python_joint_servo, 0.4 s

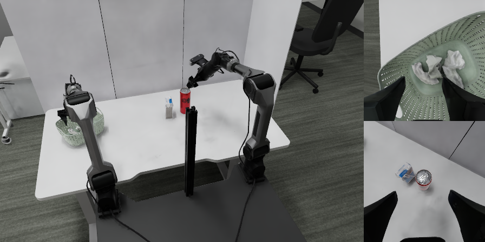R joints 13 97 -80 17 44 -30, 425 -169 237, 52 33 -79, 55 -84 1, 93. L joints 14 117 -89 12 53 3, 437 437 90, 16 22 -96, 8 -97 -21, 66. Camera -672 180 1013, 72 -18 -67, -25 -97 0
right.servo_j([0.222, 1.689, -1.404, 0.290, 0.774, -0.520])
right.gripper.move(0.093)
left.servo_j([0.246, 2.047, -1.562, 0.208, 0.933, 0.052])
left.gripper.move(0.066)

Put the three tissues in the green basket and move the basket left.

right.gripper.move(0.094)
left.servo_j([0.227, 1.950, -1.689, 0.177, 1.161, 0.099])
left.gripper.move(0.067)
